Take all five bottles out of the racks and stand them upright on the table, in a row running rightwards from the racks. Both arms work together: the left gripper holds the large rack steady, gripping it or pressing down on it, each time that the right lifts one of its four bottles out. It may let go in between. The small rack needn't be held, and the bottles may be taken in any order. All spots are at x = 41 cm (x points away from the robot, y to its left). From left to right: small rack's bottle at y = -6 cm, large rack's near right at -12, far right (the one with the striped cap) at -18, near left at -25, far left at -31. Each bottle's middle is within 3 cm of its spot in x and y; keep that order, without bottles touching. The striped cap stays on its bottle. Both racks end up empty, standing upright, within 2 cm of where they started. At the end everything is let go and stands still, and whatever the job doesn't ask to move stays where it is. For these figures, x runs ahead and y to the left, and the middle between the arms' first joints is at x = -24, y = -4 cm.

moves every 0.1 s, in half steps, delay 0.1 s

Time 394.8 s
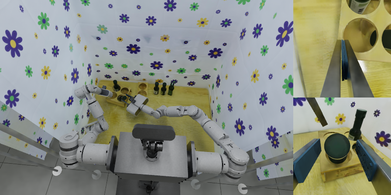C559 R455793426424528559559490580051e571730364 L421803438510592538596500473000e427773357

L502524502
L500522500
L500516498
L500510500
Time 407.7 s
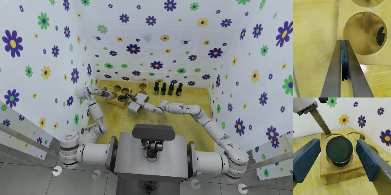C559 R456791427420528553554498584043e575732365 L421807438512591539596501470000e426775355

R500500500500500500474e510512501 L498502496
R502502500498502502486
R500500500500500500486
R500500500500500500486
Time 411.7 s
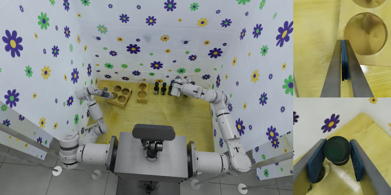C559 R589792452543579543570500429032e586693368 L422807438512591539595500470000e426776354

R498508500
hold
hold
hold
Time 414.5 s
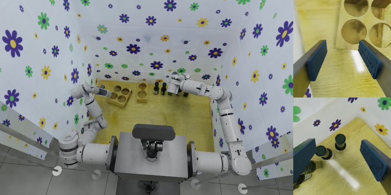C559 R579766443543579544571500429065e586676362 L421789432512591540596500473047e426770361

hold
hold
hold
hold
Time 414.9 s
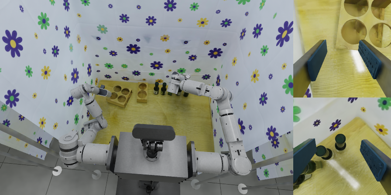C559 R579766443543579544571500429065e586676362 L421789432512591540596500473047e426770361

hold
hold
hold
hold
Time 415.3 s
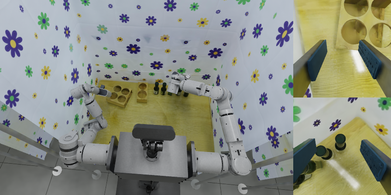C559 R579766443543579544571500429065e586676362 L421789432512591540596500473047e426770361

done
